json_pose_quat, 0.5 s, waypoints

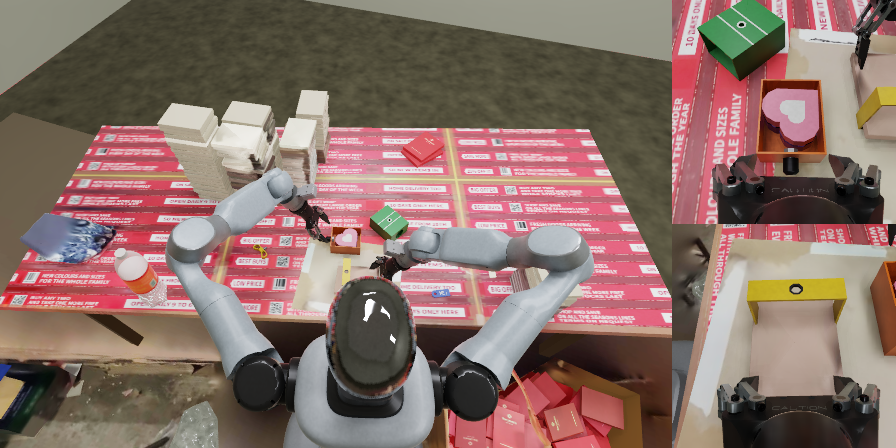R 406 -43 24, 2 50 -87, 100 -4 0, 81. L 569 105 75, -3 -50 -87, -100 5 0, 80. Camera -154 36 1192, 56 3 -83, 3 -100 -2
{"right": {"position": [0.406, -0.043, 0.024], "rotation": [0.179, -0.698, -0.667, -0.186], "gripper": 0.081}, "left": {"position": [0.569, 0.105, 0.075], "rotation": [0.189, 0.667, -0.699, 0.179], "gripper": 0.080}}

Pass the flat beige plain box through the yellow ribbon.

{"right": {"position": [0.408, -0.019, 0.020], "rotation": [0.179, -0.700, -0.666, -0.185], "gripper": 0.041}, "left": {"rotation": [0.185, 0.662, -0.705, 0.176]}}
